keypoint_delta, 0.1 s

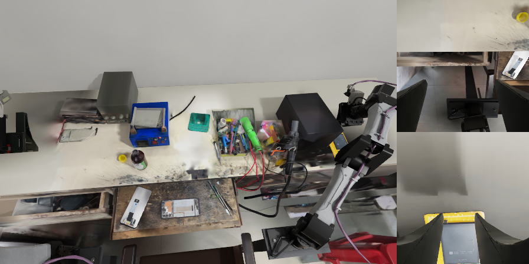R 702 765 537, 1 89 46, 100 0 -1, 39. L -485 510 255, -4 88 48, 100 0 9, 87. Camera 814, 3 85 53, 100 -3 0

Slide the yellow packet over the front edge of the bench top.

R500500500504500500495500500 L500500500
